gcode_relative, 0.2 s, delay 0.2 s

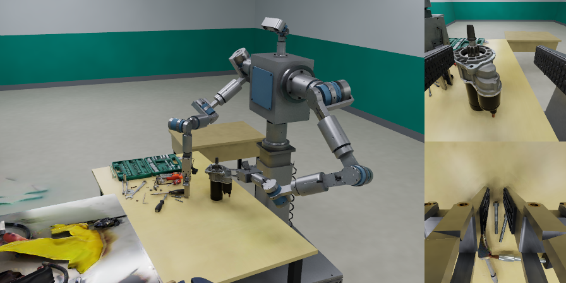R 436 -93 16, 2 -2 -100, 42 91 -1, 17. L 257 71 209, 2 -99 -17, -100 -2 0, 91. Camera 951 1671 968, -33 -88 -34, -94 35 0

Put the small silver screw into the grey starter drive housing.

T1 G91 G1 X2.6 Y-1.4 Z-0.9 A0.0 B0.0 C0.5 S17.7
T2 G91 G1 X0.0 Y0.0 Z0.0 A0.0 B0.0 C0.0 S93.4
